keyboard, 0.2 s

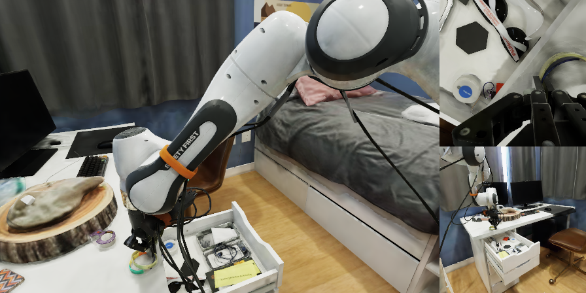R -197 517 484, 0 100 0, -53 0 -85, 5. Camera 531, -1 40 92, 100 2 0

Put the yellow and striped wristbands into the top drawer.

> d1 r7 s1 x5
